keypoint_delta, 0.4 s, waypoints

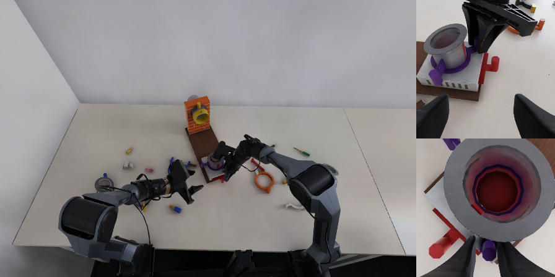R 75 877 453, -30 95 12, 42 2 91, 20. L -49 822 375, 71 56 41, 48 3 -88, 60. Camera 929, 0 82 57, 100 0 0

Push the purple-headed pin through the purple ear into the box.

R500495500498499510494498502 L500500500502500496498500504
